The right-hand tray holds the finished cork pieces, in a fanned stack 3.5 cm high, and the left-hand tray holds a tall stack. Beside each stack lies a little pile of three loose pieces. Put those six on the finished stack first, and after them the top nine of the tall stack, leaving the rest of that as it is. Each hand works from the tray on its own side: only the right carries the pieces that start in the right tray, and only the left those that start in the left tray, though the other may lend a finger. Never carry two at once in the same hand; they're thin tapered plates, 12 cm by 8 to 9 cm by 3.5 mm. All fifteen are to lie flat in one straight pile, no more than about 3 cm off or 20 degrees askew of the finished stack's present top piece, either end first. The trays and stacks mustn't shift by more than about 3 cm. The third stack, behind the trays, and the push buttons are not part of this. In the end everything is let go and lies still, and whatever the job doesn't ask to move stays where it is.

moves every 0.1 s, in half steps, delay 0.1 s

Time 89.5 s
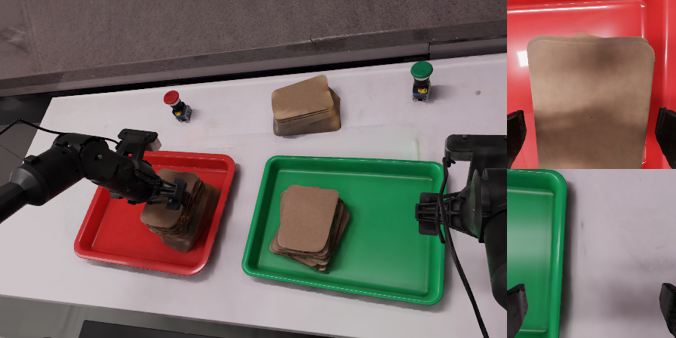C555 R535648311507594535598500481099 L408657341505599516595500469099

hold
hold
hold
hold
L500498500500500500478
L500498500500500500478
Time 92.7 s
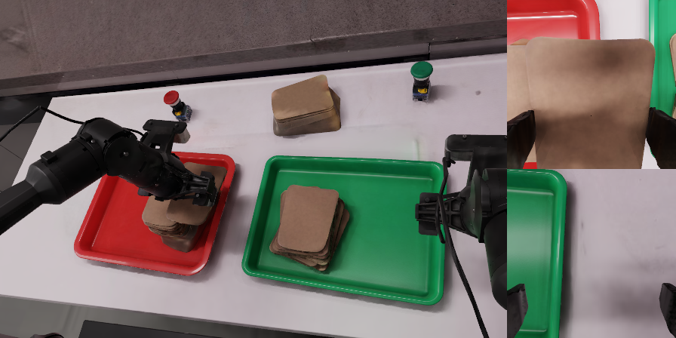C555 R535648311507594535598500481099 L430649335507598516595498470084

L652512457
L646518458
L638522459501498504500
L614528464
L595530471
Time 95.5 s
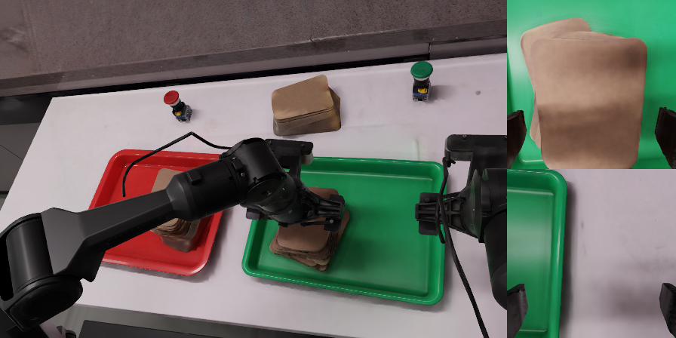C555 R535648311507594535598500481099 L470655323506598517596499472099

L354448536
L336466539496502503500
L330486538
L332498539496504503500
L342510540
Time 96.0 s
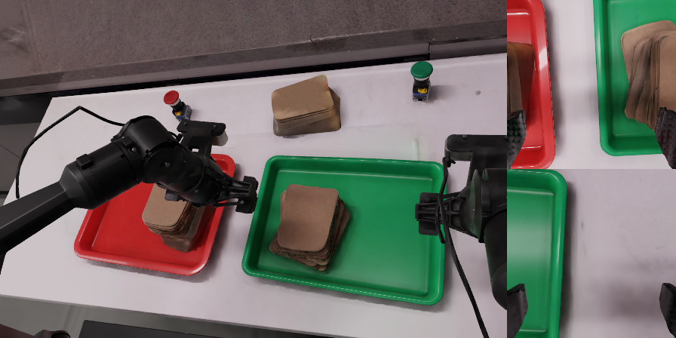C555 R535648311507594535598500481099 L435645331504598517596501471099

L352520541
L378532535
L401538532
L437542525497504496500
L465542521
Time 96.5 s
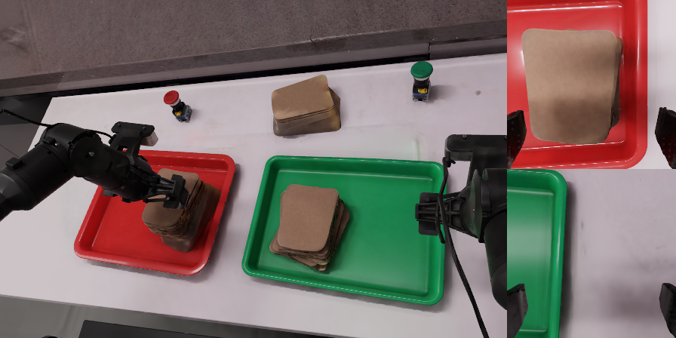C555 R535648311507594535598500481099 L410648337504598517595502470099

L488534514
L499524510
L503520508494498497500
L503520506494496499500
L503520506494496499500
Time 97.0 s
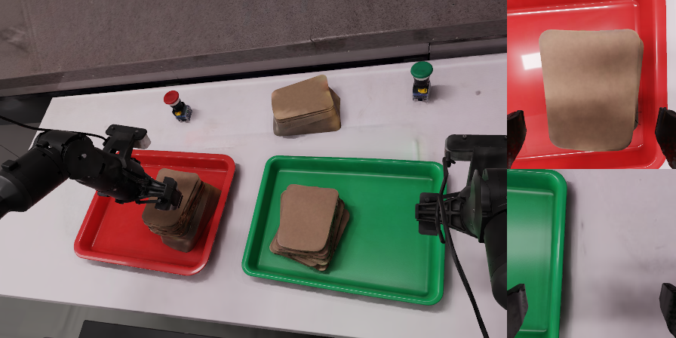C555 R535648311507594535598500481099 L407650339505598518594502467099

L505520505494496497500
L505516505
L505508505
L503502504
hold
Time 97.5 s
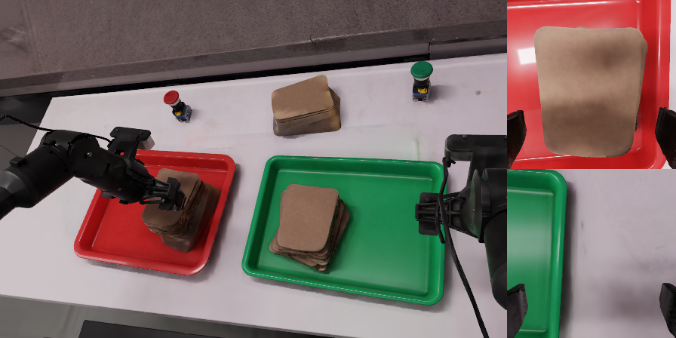C555 R535648311507594535598500481099 L407653339505599515595500469099

hold
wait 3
L501510506
L502520512
L504526514
L504526512
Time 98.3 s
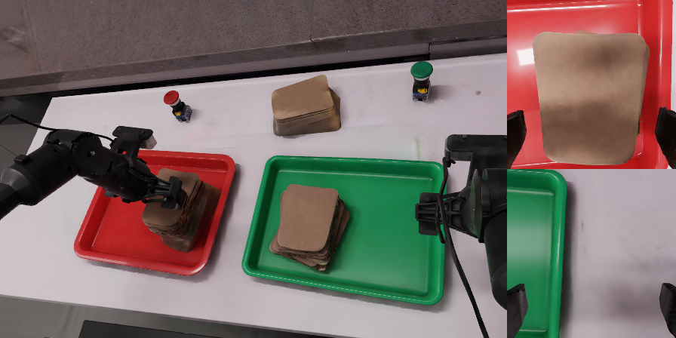C555 R535648311507594535598500481099 L408655341505599515595500469099

L501520506
L500514502
L499510496
L497508494
L497508492
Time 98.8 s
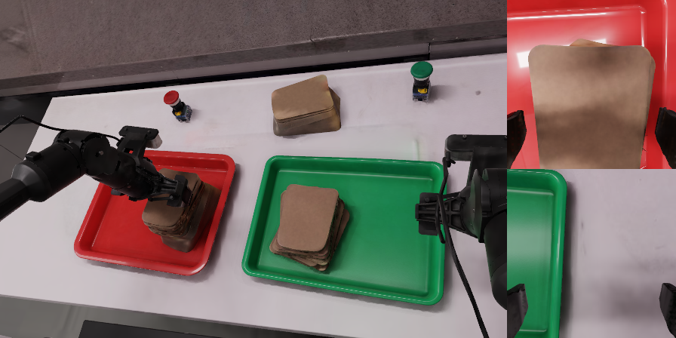C555 R535648311507594535598500481100 L408657342506598516595500469099

L497508492
L497508492
L497506492
L497506492
L499504494
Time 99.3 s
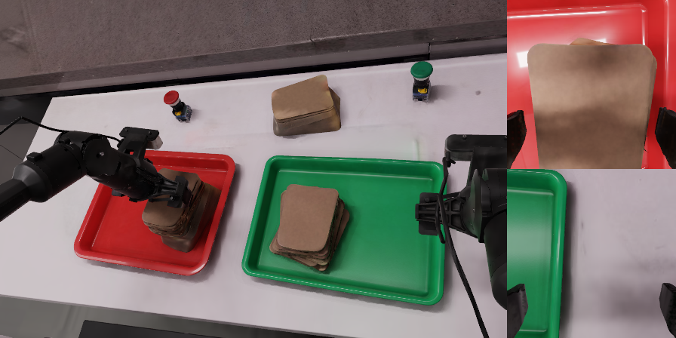C555 R535648311507594535598500481100 L408658342506599516595500469099

L499502496
hold
hold
hold
L500500500500498500478
L500500500500500500478
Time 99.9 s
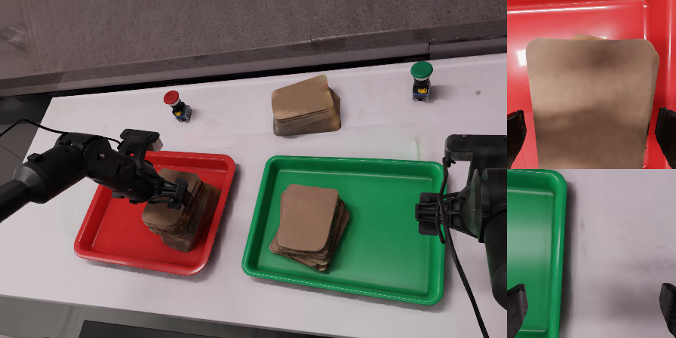C555 R535648311507594535598500481100 L408658341505599515595500469094

L500500500500500500489
L500500500500500500494
L500500500500500500494
L500500500500500500494
L500488500500500500504
L500474500
L500466500
L500460502
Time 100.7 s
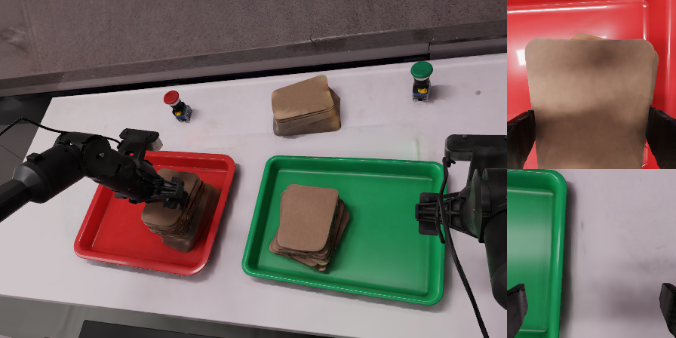C555 R535648311507594535598500481100 L408657341505599515595499469084

L500470502
L500480502
L500488500
L500488500
L500488502
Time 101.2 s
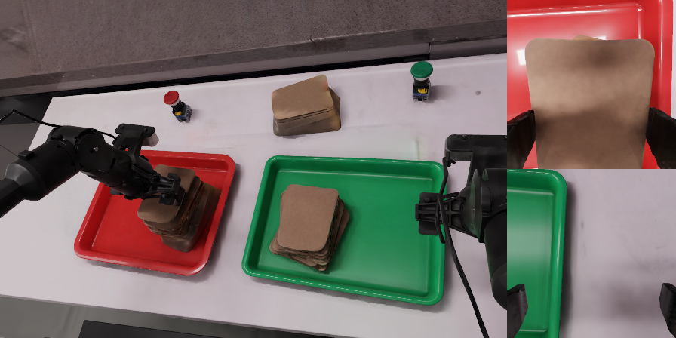C555 R535648311507594535598500481100 L408654341505599515595499469084

L500490500
L500492500
L498494500
L498498502
L500498502
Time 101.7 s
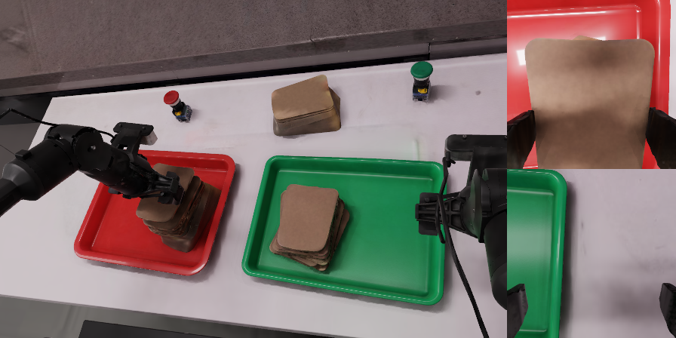C555 R535648311507594535598500481100 L408653341506599515595499469084

L500500500
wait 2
L521496493
L546490486
L588486476
L616486466
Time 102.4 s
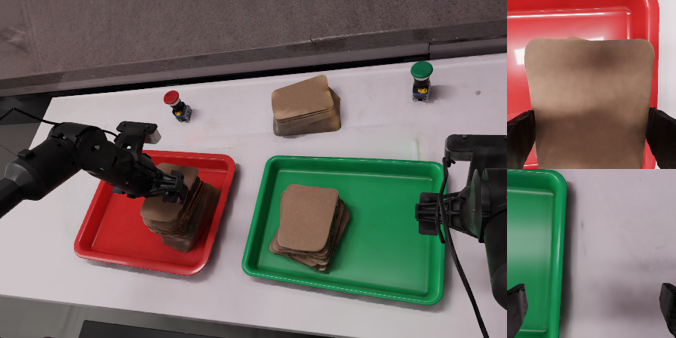C555 R535648311507594535598500481100 L415651340506599515595499470084

L638492459
L647498455498498502500
L651504455
L651506455
L645512456
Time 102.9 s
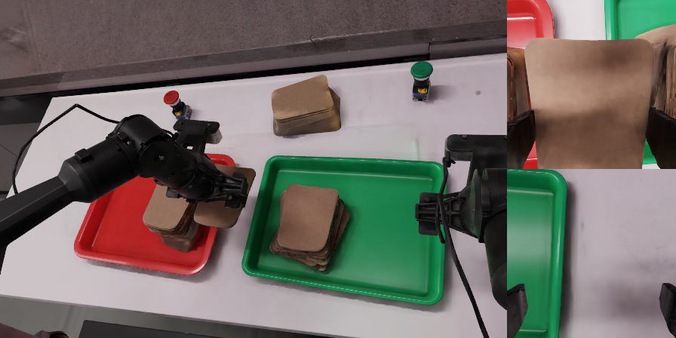C555 R535648311507594535598500481100 L446650331506599515595498470084

L637518457500498502500
L614524462
L597528469
L564530479
L539530489
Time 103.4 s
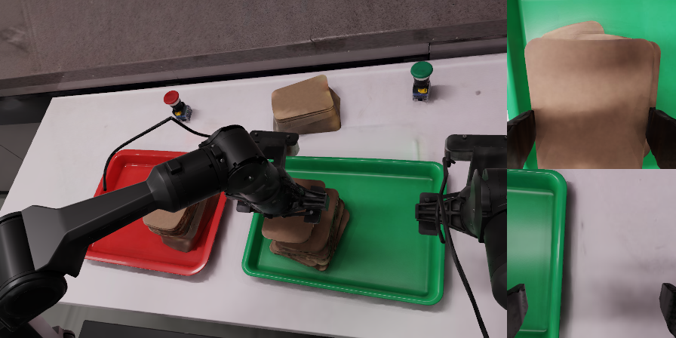C555 R535648311507594535598500481100 L470656324506599514596498471084

L516520496
L508510501
L506500503506502497500
L504498501506502497500
L502496500504504499517
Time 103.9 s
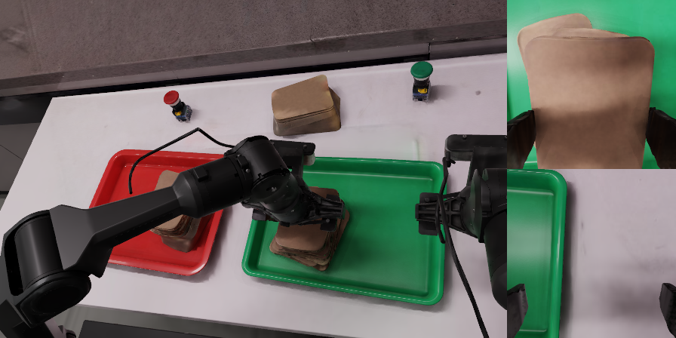C555 R535648311507594535598500481100 L473661323505599514596499473084

L500496498504504499517
L500496498504504499510
L500496498
L500494500
L500492500
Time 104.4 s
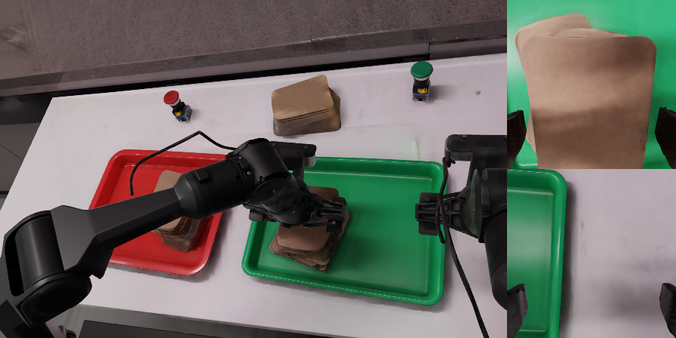C555 R535648311507594535598500481100 L473661323504599515596500472099

L500492500
L500492500
L500496500
hold
hold
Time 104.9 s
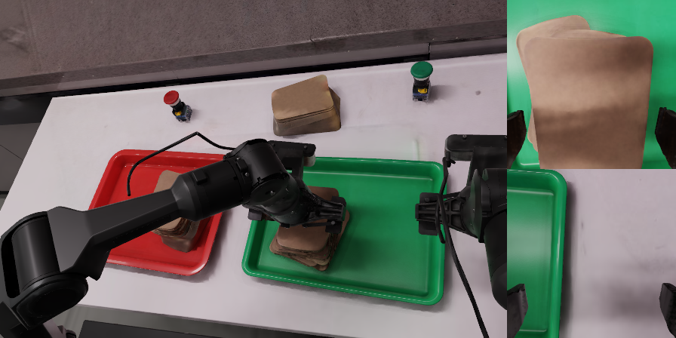C555 R535648311507594535598500481100 L473661323505599515596500472099

hold
L488478504
L477456507
L432442517
L388440525499500504500
L350456537
L334472541497498505500
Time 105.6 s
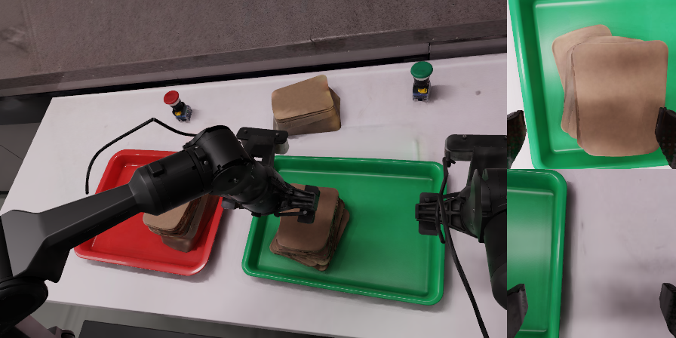C555 R535648311507594535598500481100 L458649327506598518595500469099

L330490540
L332502541
L342514542
L352522541
L378532535496500501500
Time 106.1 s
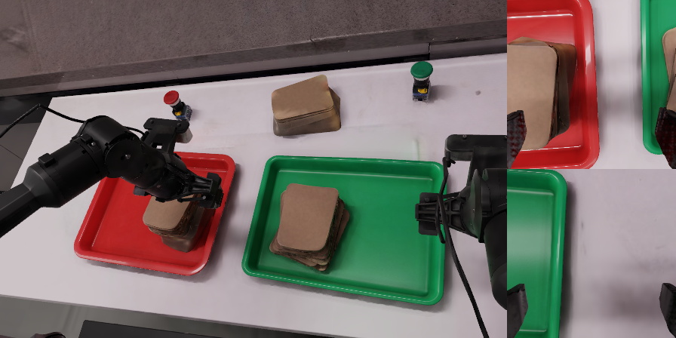C555 R535648311507594535598500481100 L425646335504598517595501470099

L401538532
L437542525
L464544519
L486534512495498497500
L497528506495498497500
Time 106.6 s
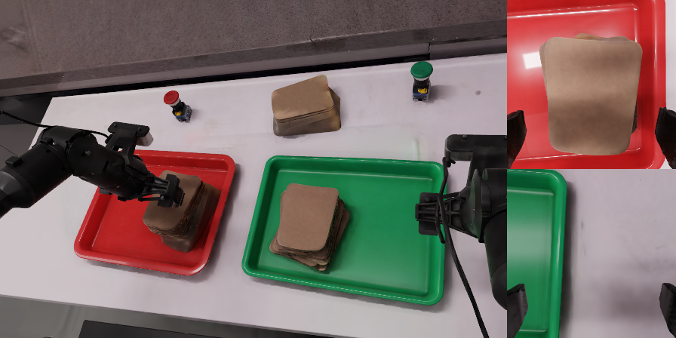C555 R535648311507594535598500481100 L407650340504598519595502468099

L503524504494496497500
L502524502492496497500
L504522501492494497500
L504522501494494497500
L502516502495496497500
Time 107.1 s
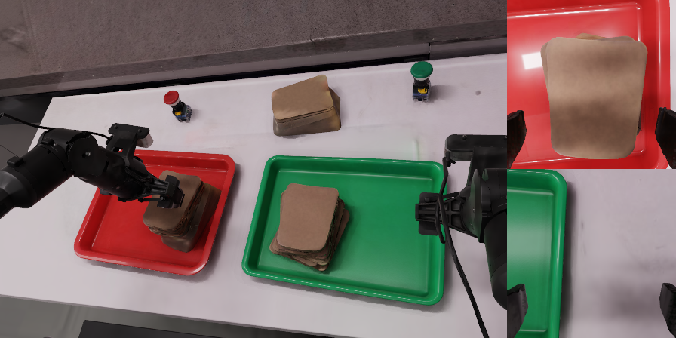C555 R535648311507594535598500481100 L407652340504598517595502468099

L502510502
L500506500
hold
hold
hold
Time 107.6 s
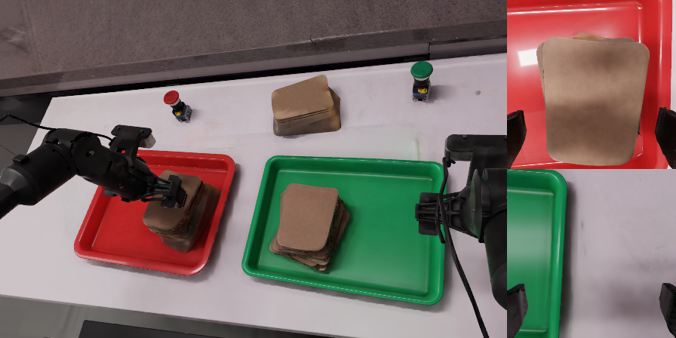C555 R535648311507594535598500481100 L407653340505599516595500469099

hold
L502510500500504500500
L504520501500506500500
L506526501500508500500
L506526503500508500500
L504518501
L504512501
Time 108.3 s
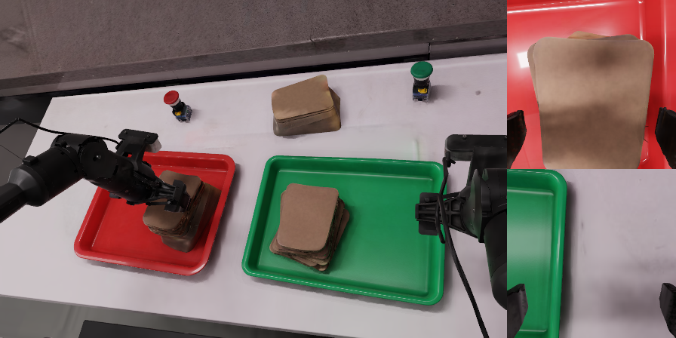C555 R535648311507594535598500481100 L408658340506599516594500466099

L504506499
L504504499
L502504498
L502504498
hold
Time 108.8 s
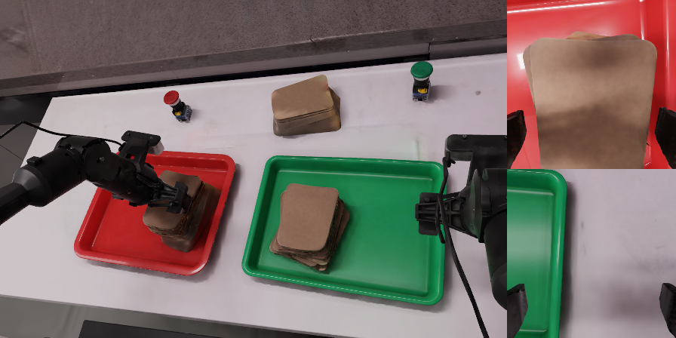C555 R535648311507594535598500481100 L408659340506599516594500465099

hold
hold
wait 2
L502500500500500500478
L502498500500500500478
L500498500500500500488
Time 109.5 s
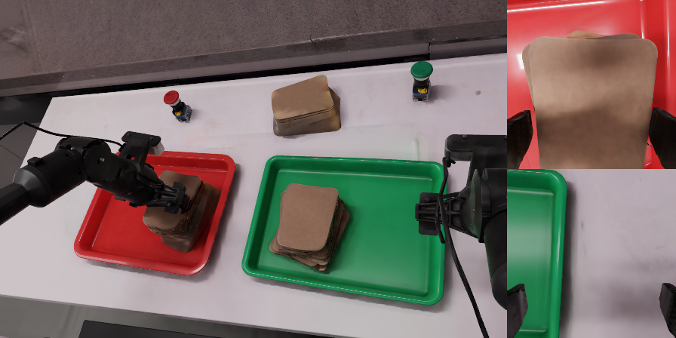C555 R535648311507594535598500481100 L408659340506599516594500465086

L500500500500500500494
L500500500500500500494
L500500500500500500494
L500486500500500500504
L500476500
L500466500
L500460502
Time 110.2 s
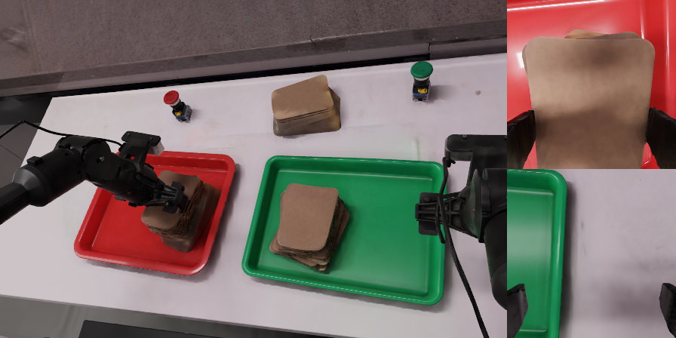C555 R535648311507594535598500481100 L408658340506599515594500465084

L500468502
L500478502
L500486500
L500488500
L500488502
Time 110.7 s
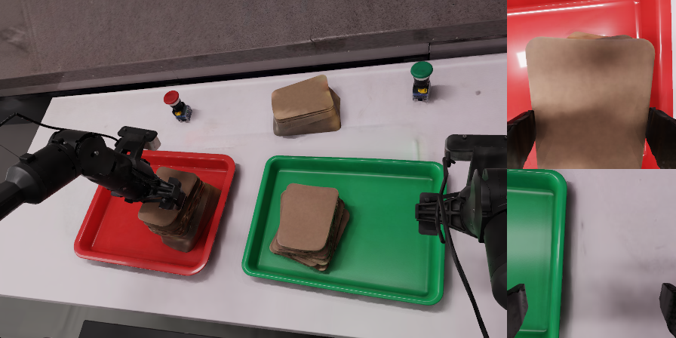C555 R535648311507594535598500481100 L408655340506599515594500465084

L500488502
L500490502
L500492500
hold
hold
hold
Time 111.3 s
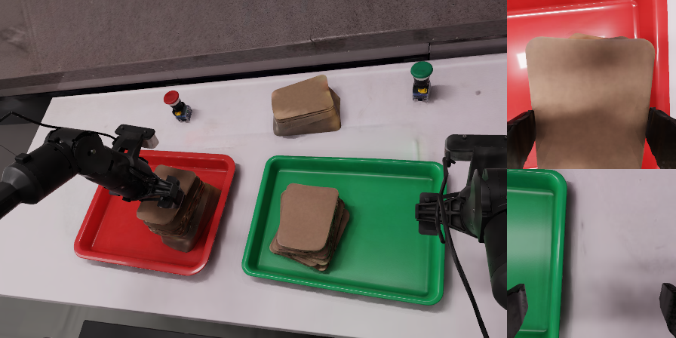C555 R535648311507594535598500481100 L408654340506599515594499465084

hold
L524496495
L547488488
L586484476500498500500
L611484469
L634490461498494502500
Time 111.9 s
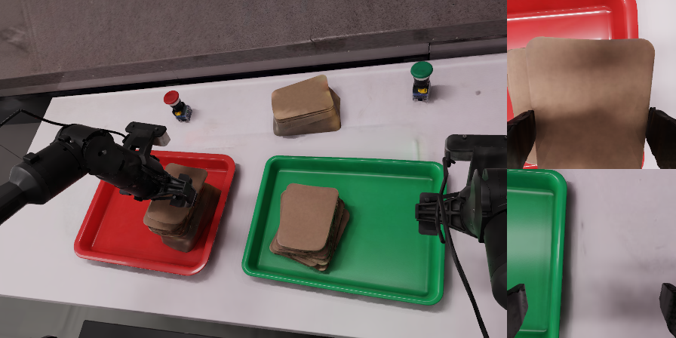C555 R535648311507594535598500481100 L421650337508598516594498466084

L644496458498494502500
L649502455498494502500
L649504455498494502500
L642510458500494502500
L634514459501494504500
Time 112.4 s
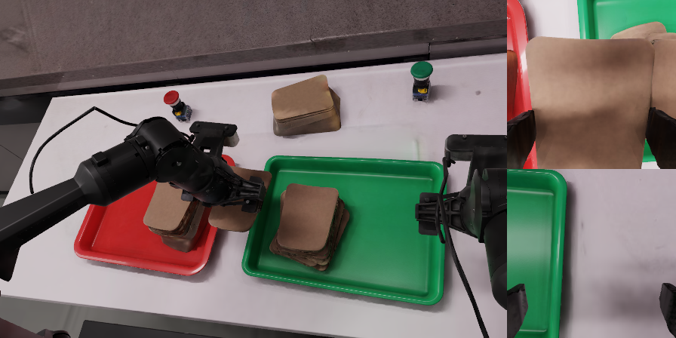C555 R535648311507594535598500481100 L453650329507599515595498470084

L612520466501496504500
L595526473503496504500
L560530482
L537532489
L514522498
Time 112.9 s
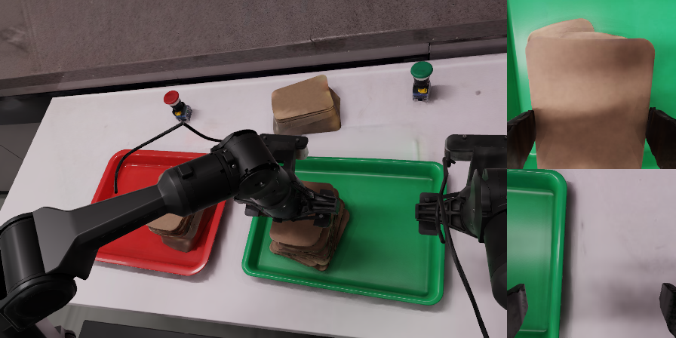C555 R535648311507594535598500481100 L472658323504599515596500473084

L505512503
L503500506
L501498504
L498498502504502499517
L498496502504502499517
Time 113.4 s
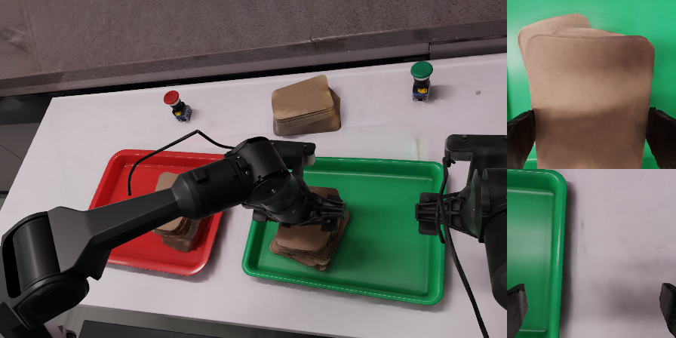C555 R535648311507594535598500481100 L473660323504599515596500473087

L498496502504502499510
L496496501
L498496500
L498494500
L500492500
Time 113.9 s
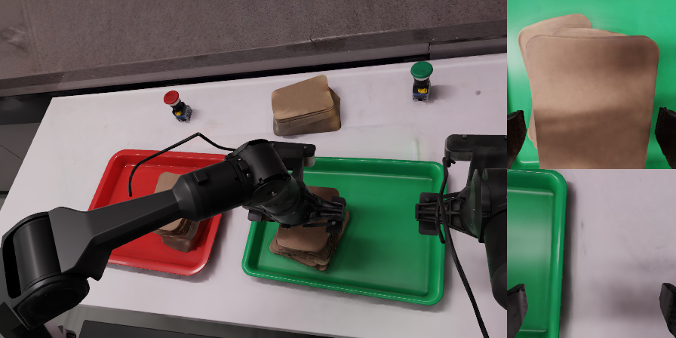C555 R535648311507594535598500481100 L473660323504599516596501473099

L500492500
L500496500
hold
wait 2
L488478504
L476458505
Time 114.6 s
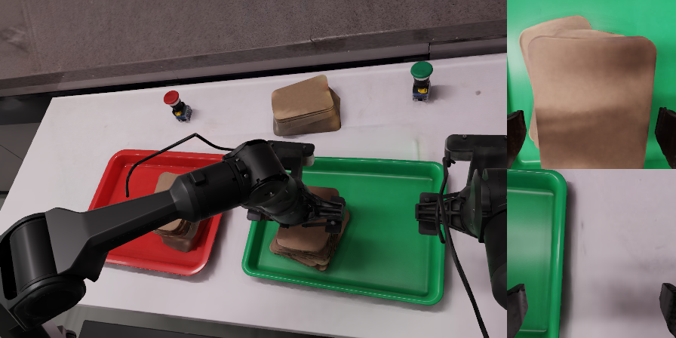C555 R535648311507594535598500481100 L473659323505598517596500472099

L432446517500504502500
L388444525499504504500
L350462537497504505500
L334476539495504505500
L330494538494504503500
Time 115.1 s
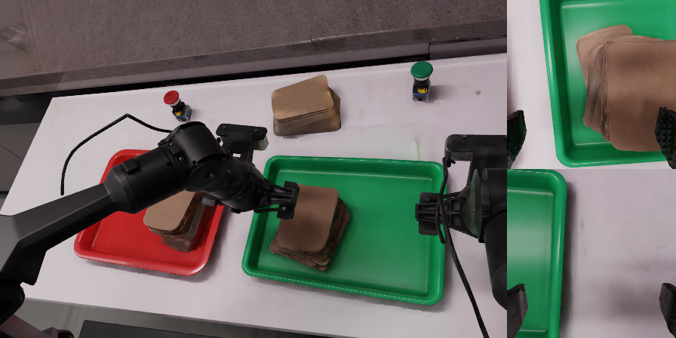C555 R535648311507594535598500481100 L454648328505598518595501470099

L334506539496506501500
L346518539498506500500
L356526540496506501500
L382536534496506501500
L403540531496506499500
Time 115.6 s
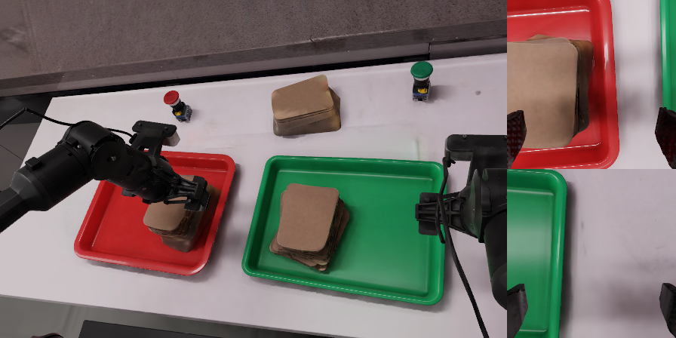C555 R535648311507594535598500481100 L419647335504598518594502467099

L439544523
L464544519
L486534512
L497526506495498497500
L503524504494498497500
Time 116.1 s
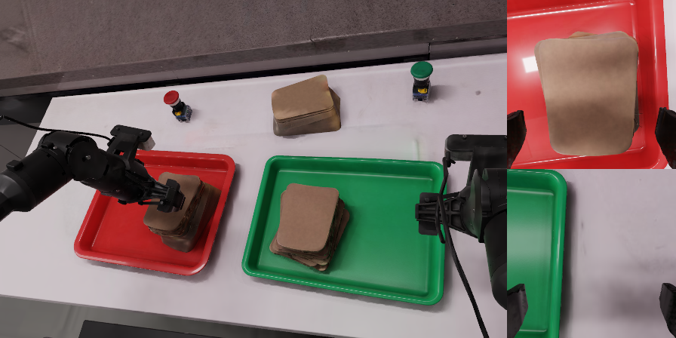C555 R535648311507594535598500481100 L407651339505598519593502464099

L504522501492498497500
L504522501492496499500
L502522502494496499500
L503516504496496499500
L503510504
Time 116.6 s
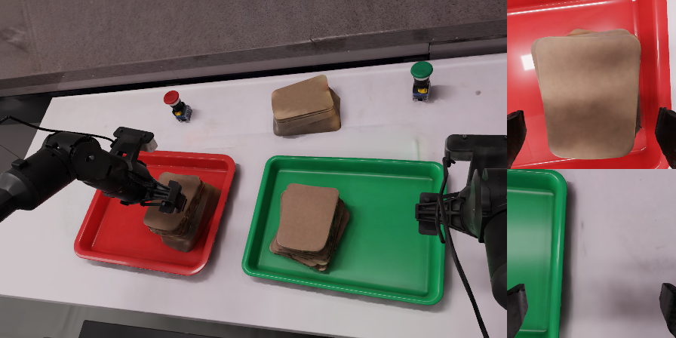C555 R535648311507594535598500481100 L408653339505598517593501464099

L502506502
hold
hold
hold
hold
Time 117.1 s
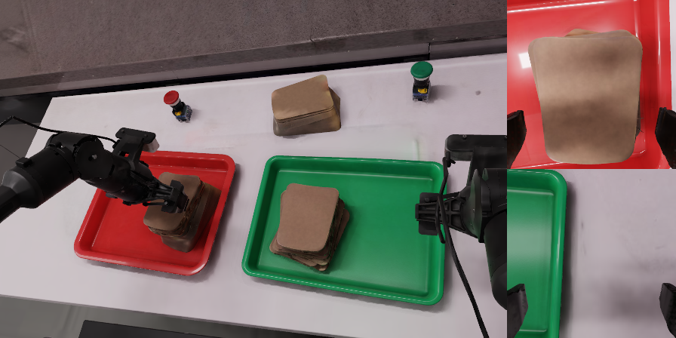C555 R535648311507594535598500481100 L408655339505599516594501465099

L500508502
L501518504500496500500
L501524504
L500528502
L500522500
L500516498
